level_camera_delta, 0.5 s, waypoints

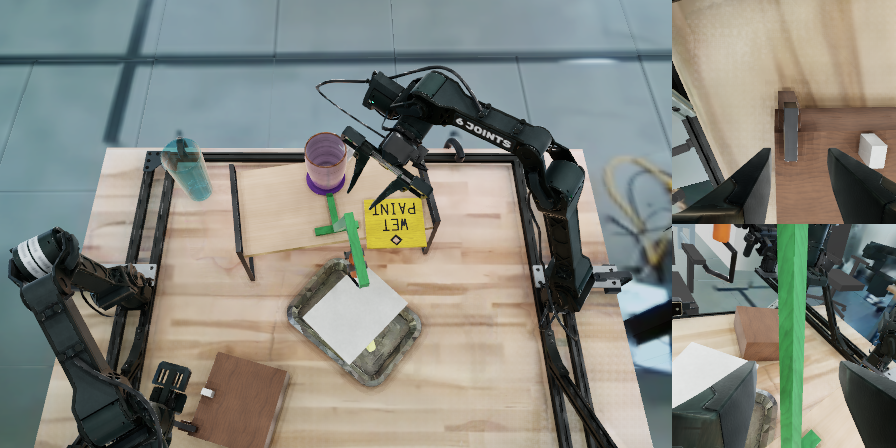R 38 776 419, -59 28 -75, -80 -28 53, 44. L -299 933 54, 0 100 1, 25 -1 97, 29. Camera 1072, -1 91 43, 100 1 0

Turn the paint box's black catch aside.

R500500500500500500501 L500520499500500500501
